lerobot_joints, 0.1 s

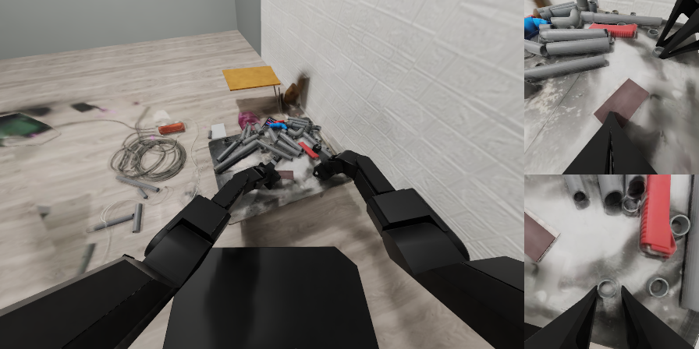R joints -25 17 16 -53 -12 34 50, 605 -227 13, 30 23 -92, 60 -80 0, 33. L joints 23 0 -32 49 5 -23 -18, 598 -43 15, 50 -58 -64, -75 -66 1, 0. Torso joints 260. Base. Camera 219 24 640, 52 -1 -86, -1 -100 0
{"right_j1.pos": -25.0, "right_j2.pos": 17.1, "right_j3.pos": 15.7, "right_j4.pos": -53.2, "right_j5.pos": -12.4, "right_j6.pos": 34.1, "right_j7.pos": 49.9, "right_grip.pos": 33, "left_j1.pos": 23.4, "left_j2.pos": 0.0, "left_j3.pos": -31.6, "left_j4.pos": 49.3, "left_j5.pos": 4.5, "left_j6.pos": -22.6, "left_j7.pos": -18.3, "left_grip.pos": 0, "t1.pos": 260.0, "forward.pos": 0.0, "left.pos": 0.0, "turn_left.pos": 0.0}

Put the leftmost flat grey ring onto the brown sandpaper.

{"right_j1.pos": -24.9, "right_j2.pos": 16.7, "right_j3.pos": 15.8, "right_j4.pos": -53.3, "right_j5.pos": -12.2, "right_j6.pos": 33.2, "right_j7.pos": 49.9, "right_grip.pos": 21, "left_j1.pos": 23.4, "left_j2.pos": 0.1, "left_j3.pos": -31.8, "left_j4.pos": 49.1, "left_j5.pos": 4.3, "left_j6.pos": -22.5, "left_j7.pos": -19.1, "left_grip.pos": 0, "t1.pos": 260.0, "forward.pos": 0.0, "left.pos": 0.1, "turn_left.pos": 0.0}
